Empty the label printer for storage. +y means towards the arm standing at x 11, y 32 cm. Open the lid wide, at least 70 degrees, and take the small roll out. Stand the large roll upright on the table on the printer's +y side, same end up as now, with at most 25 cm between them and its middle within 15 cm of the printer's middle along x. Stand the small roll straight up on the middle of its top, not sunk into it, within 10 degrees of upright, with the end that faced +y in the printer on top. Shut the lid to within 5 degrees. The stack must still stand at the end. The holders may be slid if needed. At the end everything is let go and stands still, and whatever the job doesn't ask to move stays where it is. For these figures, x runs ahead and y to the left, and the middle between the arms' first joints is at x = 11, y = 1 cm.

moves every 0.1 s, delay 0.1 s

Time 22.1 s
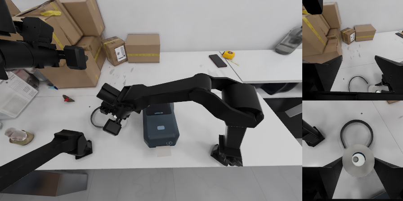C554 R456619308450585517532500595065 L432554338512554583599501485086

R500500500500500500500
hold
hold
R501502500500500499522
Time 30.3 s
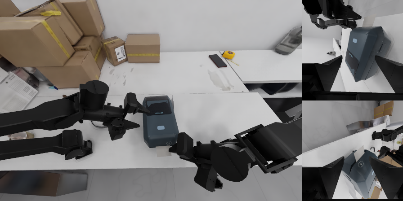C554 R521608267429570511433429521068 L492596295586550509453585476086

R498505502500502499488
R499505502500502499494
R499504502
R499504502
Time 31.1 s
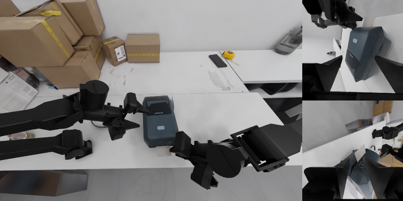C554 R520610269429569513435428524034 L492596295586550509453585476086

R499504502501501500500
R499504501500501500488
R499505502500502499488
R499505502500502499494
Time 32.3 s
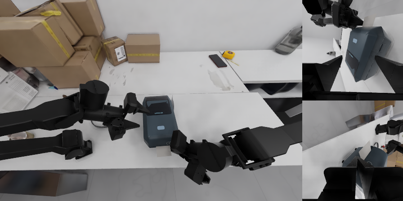C554 R519615272431571517435430528000 L492596295586550509453585476086

R500501504499502499500
R500500503
R499500503498502500500
R500500500500500500500
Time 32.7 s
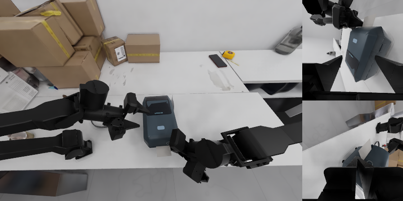C554 R519615272432571517435431531000 L492596295586550509453585476086

R500500500500500500500
hold
hold
R500499502
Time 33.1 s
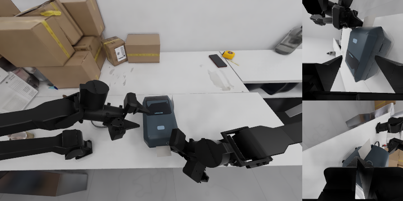C554 R519615273432571517435431531000 L492596295586550509453585476086

R500498503
R499495502
R499492502
R500488503
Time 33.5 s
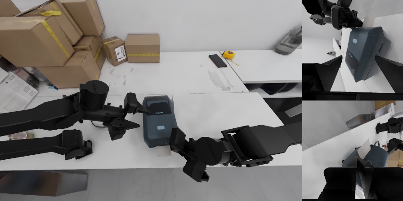C554 R519614273432572516434431531000 L492596295586551509453585476086

R500485503
R499482504
R499482504
R500482504
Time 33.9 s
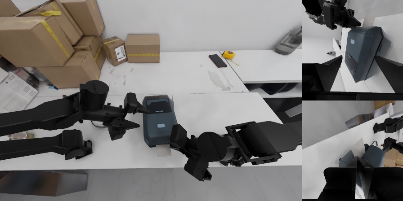C554 R519609274432572516434431531000 L492596295586551509453585476086

R499482505
R500482506
R499481507
R500488505
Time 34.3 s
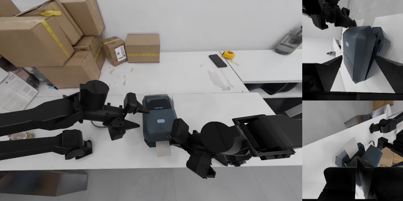C554 R518601275432572516435431531000 L492596295586551509453585476086

R500496503
hold
hold
hold
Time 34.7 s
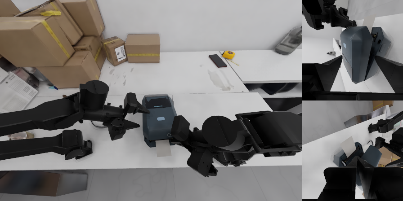C554 R518599276432571516435431531000 L492596295586551509453585476086

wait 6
L504504502
L509507505499498500500
L511509505
L511508505499498499500
L511508505
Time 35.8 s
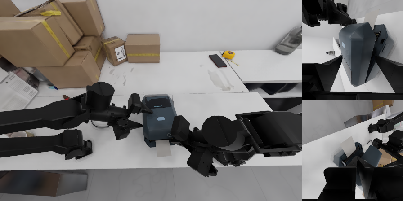C554 R518599276432571516435431531000 L495599296586551510453585475086

L511509505499498500500
L510508505
L504499507495495499500
L499489509491492497500
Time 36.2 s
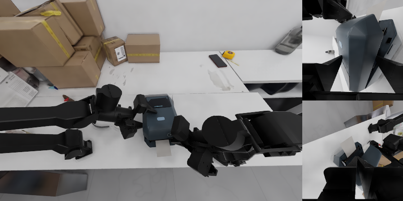C554 R518599276432571516435431531000 L499602298586550511454584472086

L498487508490492497500
L498491506492493498500
L496490509490491497491
L495486512487488496491
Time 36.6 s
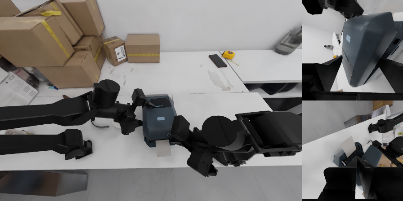C554 R518599276432571516435431531000 L498599301585550515460581457083

L495483514486487495494
L495482515486487495500
L494482517486487494493
L494483518487487494500
